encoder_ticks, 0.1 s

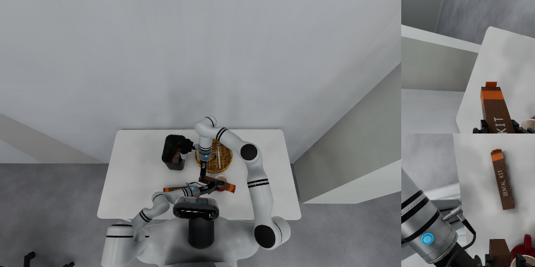R joints 102 88 22 41 131 -95 145, 286 -37 272, -34 7 -94, 92 -16 -35, 35. L joints -5 -118 131 113 136 46 -67, 244 -119 223, 31 -84 -45, -27 37 -89, 34. Camera -28 -29 1269, 49 0 -87, -5 -100 -2
3205,3045,2295,2519,3542,969,3693,35,1994,711,3540,3335,3590,2567,1281,34

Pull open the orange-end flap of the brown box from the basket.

3238,3043,2303,2428,3547,900,3637,57,1975,733,3538,3329,3566,2545,1244,23
